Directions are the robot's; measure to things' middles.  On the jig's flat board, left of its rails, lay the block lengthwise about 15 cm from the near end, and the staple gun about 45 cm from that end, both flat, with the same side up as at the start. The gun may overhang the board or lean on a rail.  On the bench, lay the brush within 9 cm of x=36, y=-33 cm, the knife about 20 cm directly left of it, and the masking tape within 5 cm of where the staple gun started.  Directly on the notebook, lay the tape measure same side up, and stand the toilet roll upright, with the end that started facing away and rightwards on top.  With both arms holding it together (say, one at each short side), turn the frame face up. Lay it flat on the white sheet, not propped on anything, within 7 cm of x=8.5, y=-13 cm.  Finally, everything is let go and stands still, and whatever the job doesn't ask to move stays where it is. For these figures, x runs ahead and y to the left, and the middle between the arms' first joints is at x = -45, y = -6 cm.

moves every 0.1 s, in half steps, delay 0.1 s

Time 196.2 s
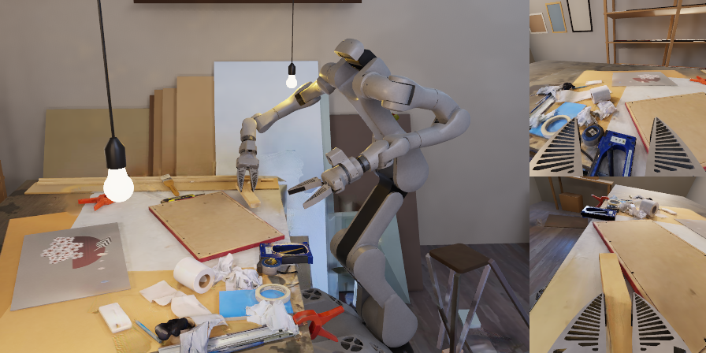C520 R481699758498563422402484490044e559623847 L526663640414539469466502594119e679609695

R514490497
R503496497
R500494496
R500494496
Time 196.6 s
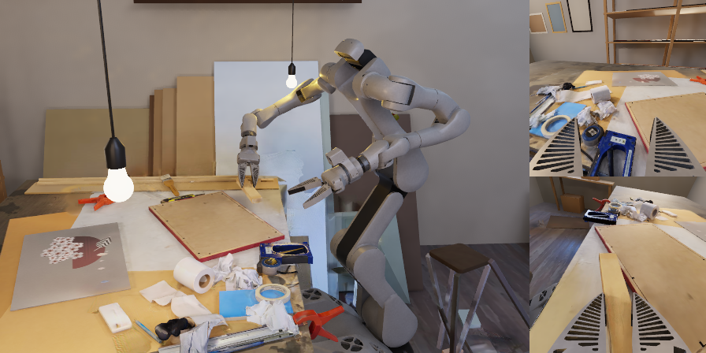C520 R483696758499563422402485489044e559620849 L526663640414539469466502594119e679609695

R500492496
R499494497
R498496499
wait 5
R498498510500516500490
R498498523500534500490
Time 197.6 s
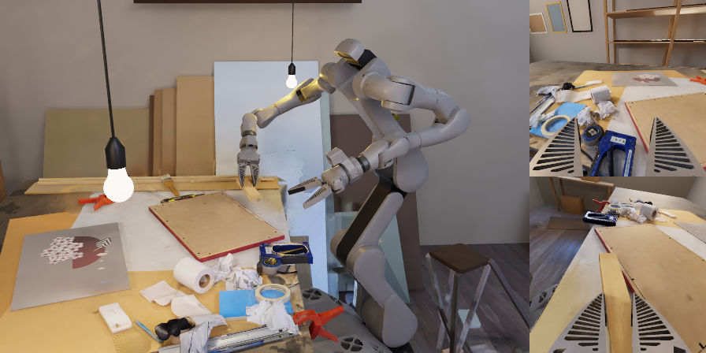C520 R482695758497562422402485492044e561620849 L526663640414539469466502594119e679609695

R516514531500540496490
R522518534500540494490
R514512533501540496490
R512510532501538496490
